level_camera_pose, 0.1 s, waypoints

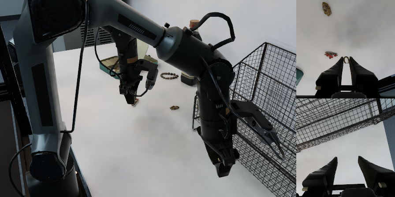R 150 417 417, 18 98 2, 13 0 -99, 59. L -53 449 717, 3 100 4, -21 4 -98, 15. Camera 507, 0 53 85, 100 0 0
R538604354518598502513500401059 L487612429503600504479504402015

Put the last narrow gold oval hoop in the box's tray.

R538604354518598502513500401060 L486608445507600501479503402012
